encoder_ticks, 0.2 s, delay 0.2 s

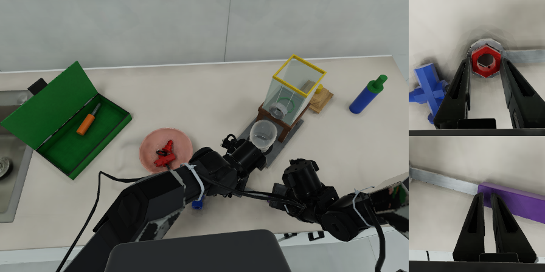R joints 27 99 -23 -21 -5 43, 262 -208 33, 40 20 -90, -27 -91 -32, 4. L joints -57 147 -126 46 17 -24, 321 -81 32, 30 -13 -95, -46 -89 -2, 28. Camera 98 -2 722, 47 -4 -88, -9 -100 0
2350,3172,1790,1804,1991,2542,4,1398,3723,615,2573,2246,1770,28

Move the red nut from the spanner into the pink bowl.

2349,3172,1784,1819,1989,2541,4,1393,3709,615,2567,2249,1767,21
